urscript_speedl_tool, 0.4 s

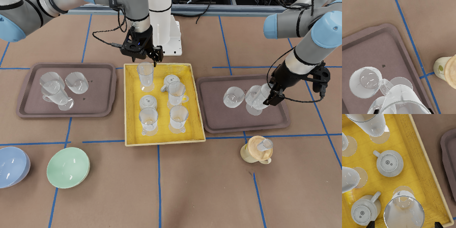R -77 624 519, 0 100 0, -97 0 25, 88. L 397 602 367, 0 100 0, -32 0 -95, 73. Camera 809, 5 91 42, 100 -5 0

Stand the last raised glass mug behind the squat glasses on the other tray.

speedl(in_tool([-0.003, -0.001, 0.033, 0.00, 0.00, 0.00]), a=5) # right
rq_move(0) # right
speedl(in_tool([0.000, 0.001, 0.052, 0.00, 0.00, 0.00]), a=5) # left
rq_move(159) # left
